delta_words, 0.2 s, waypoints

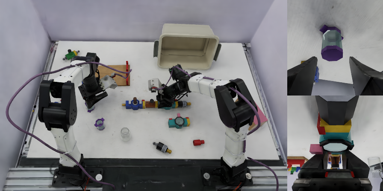R 84 924 526, -70 71 -2, 4 0 -100, 30. L -251 890 512, 0 100 -3, 52 -2 -86, 54. Camera 954, 1 85 52, 100 -1 0

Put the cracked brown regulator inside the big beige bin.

R right 20 near 6 tipnear 1 cw 1 tipright 1 close 30 L right 1 up 13 away 2 tipaway 1 open 1
